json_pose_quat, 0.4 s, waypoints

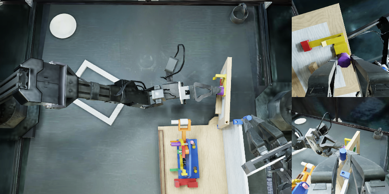R -57 -248 263, 88 41 -25, 42 -91 0, 11. L 44 -202 159, 12 -97 21, -21 18 96, 22. Camera -122 3 857, 20 0 -98, 1 -100 0
{"right": {"position": [-0.057, -0.248, 0.263], "rotation": [0.132, -0.773, -0.170, -0.597], "gripper": 0.011}, "left": {"position": [0.044, -0.202, 0.159], "rotation": [0.768, 0.629, -0.019, 0.120], "gripper": 0.022}}

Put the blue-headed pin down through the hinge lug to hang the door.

{"right": {"position": [-0.056, -0.248, 0.263], "gripper": 0.000}, "left": {"position": [0.044, -0.203, 0.152], "rotation": [0.768, 0.629, -0.018, 0.121], "gripper": 0.011}}
